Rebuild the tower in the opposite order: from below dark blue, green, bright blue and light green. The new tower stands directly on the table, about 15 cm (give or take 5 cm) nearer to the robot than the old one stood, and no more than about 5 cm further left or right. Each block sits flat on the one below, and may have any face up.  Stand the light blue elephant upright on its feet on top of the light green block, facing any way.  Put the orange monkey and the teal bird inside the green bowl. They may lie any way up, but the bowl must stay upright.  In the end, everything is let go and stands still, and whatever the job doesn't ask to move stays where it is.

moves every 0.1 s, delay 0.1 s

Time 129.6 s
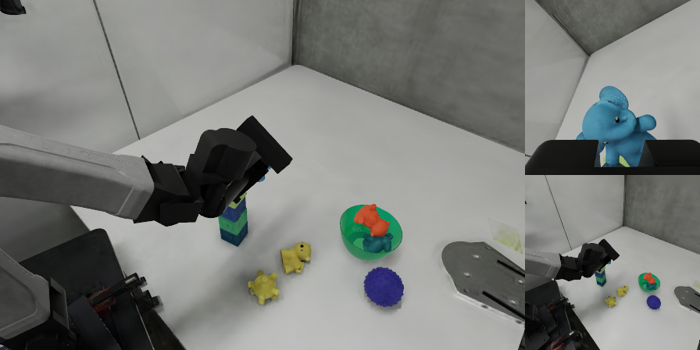C543 R487606369530531590569558458006

R472496517514500514494
R479507513510501514494
R487511511509502509494
R487519512507502509494
R491525508503502512494
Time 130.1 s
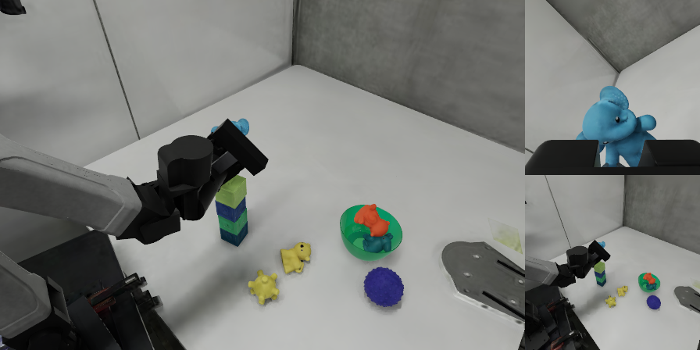C543 R477602376526511596569568474006

R497525505500503511495
R501520503500503508495
R502519502499502506495
R501520501498502506495
R501519501498502505495
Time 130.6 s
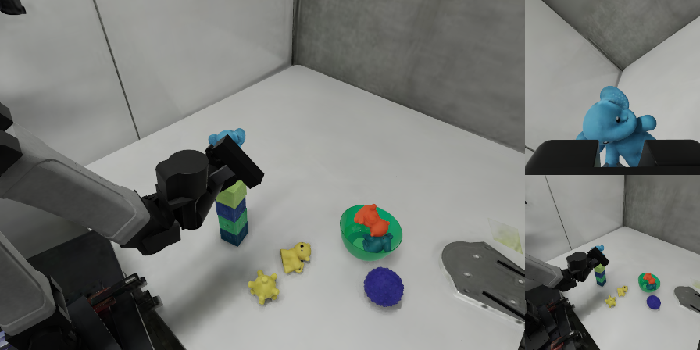C543 R475609378525509596564573476006

R501518501499502504495
R501518502499502504495
R501516502498502505495
R501513502498502505495
R502510501499502504495
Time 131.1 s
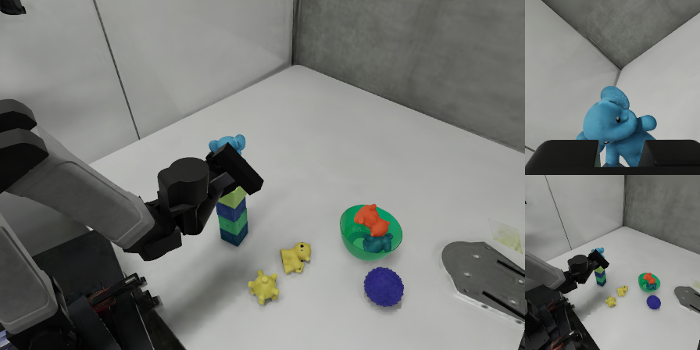C543 R474612378525509596564573476006

R502510501499502504495
R501510501498502505495
R501510501498502505495
R501508501499501504495
R501506501499501503495
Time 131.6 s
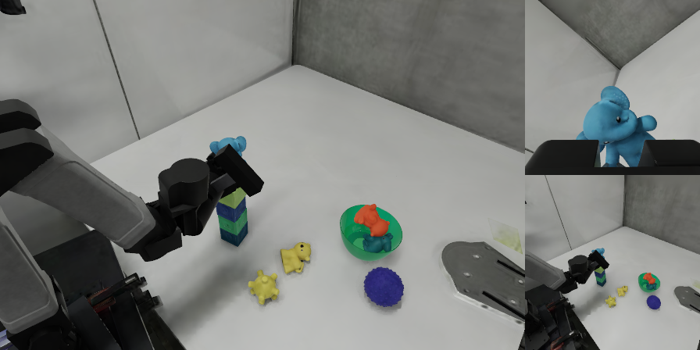C543 R475613378526510596563574475006

R501503500
hold
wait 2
R500501500500500498495
R500503499500499496495
R500504499501499494495
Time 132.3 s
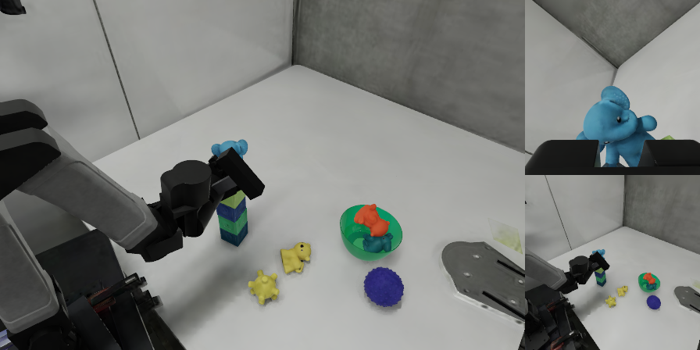C543 R475614378527511596561575474006

R500506498501499493495
R500507498500499495495
R500506498499499496495
R501507499499500497495
R501508499500500497495
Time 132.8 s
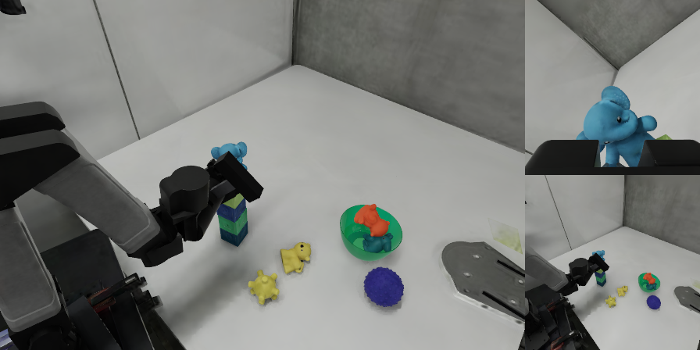C543 R475616378527509596564572475006

R501510499
R500510499
R500505499
R500503499
R500502499
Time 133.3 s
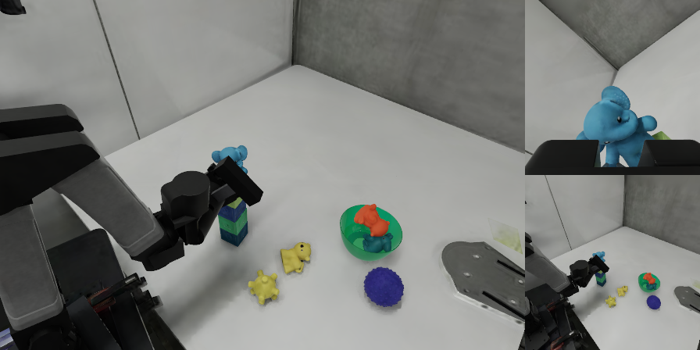C543 R475619378527509596565572475006

R500502499
R500502499500499498514
R500502499500499498508
R500502499499500499506
R500500499500500499494
hold
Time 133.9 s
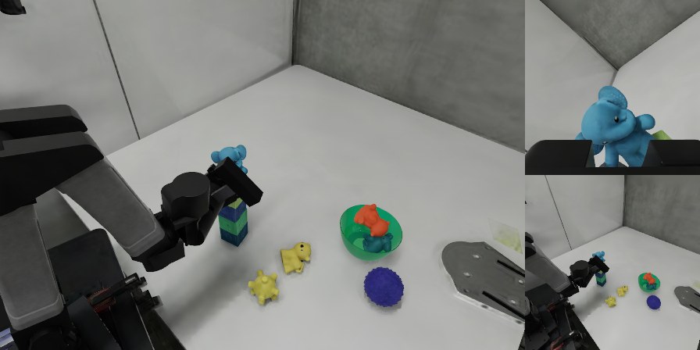C543 R475619378527508596566571475012

hold
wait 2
R500499500500500500505
R500500500500500500505
hold
hold
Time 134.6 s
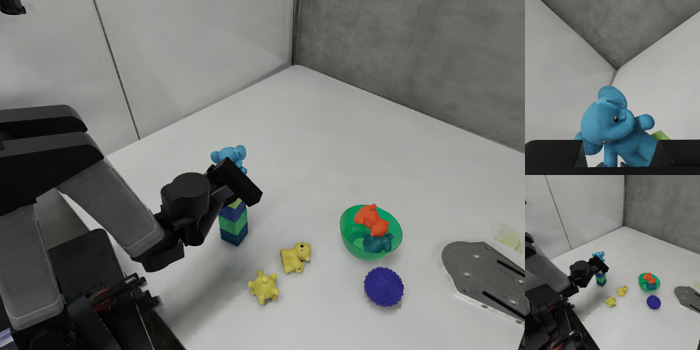C543 R475620378527508596566571475017

hold
hold
R500499500500500500511
R500499500500500500511
R500499500500500500505
hold
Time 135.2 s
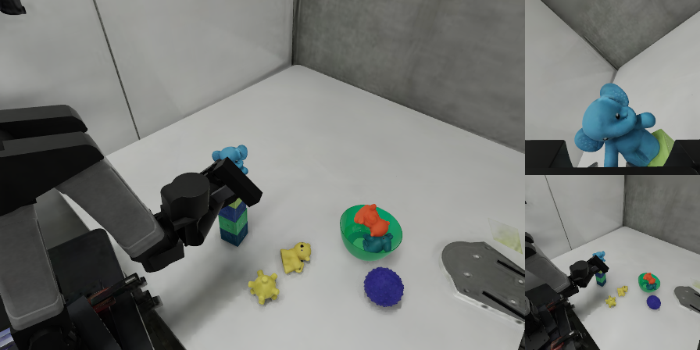C543 R475620378527508596566571475029

hold
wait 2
R498499494
R497498489
R495496483
R495492481
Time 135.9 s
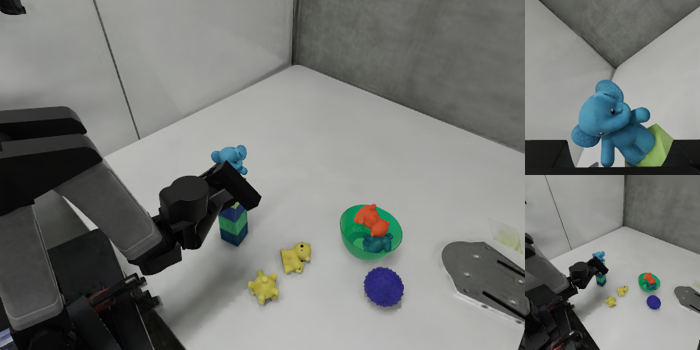C543 R474621376528510596565572474028

R493490480
R492490481
R492490483501497498500
R493491488501497498500
R493493490500497499500
